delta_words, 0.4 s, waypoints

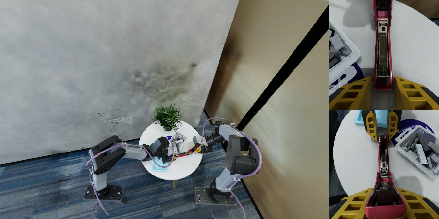R 187 811 350, -70 71 -9, -13 -1 99, 26. L 49 868 327, 72 68 12, 17 0 -99, 26. Camera 884, -1 77 64, 100 2 0

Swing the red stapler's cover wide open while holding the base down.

R right 14 down 30 away 2 ccw 2 tipright 6 close 2 L right 2 near 2 cw 1 close 12
